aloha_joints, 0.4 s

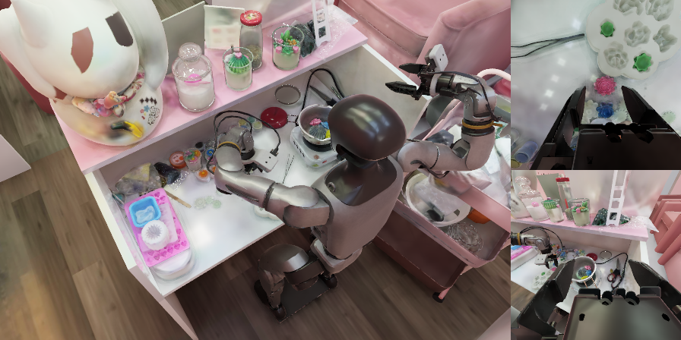R joints 40 -62 -106 -23 82 74 49, 165 -280 331, 88 36 -31, 36 -93 -5, 82. L joints -85 46 -99 25 -15 -32 -72, 259 91 33, -28 -14 -95, -46 89 0, 52. Camera -235 423 1005, 45 -30 -84, -55 -84 1
[-1.485, 0.795, -1.736, 0.438, -0.265, -0.559, -1.250, 0.63, 0.699, -1.079, -1.852, -0.402, 1.437, 1.291, 0.854, 1.00]

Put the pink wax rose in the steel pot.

[-1.452, 0.766, -1.749, 0.473, -0.223, -0.572, -1.215, 0.64, 0.699, -1.079, -1.852, -0.402, 1.437, 1.291, 0.854, 1.00]
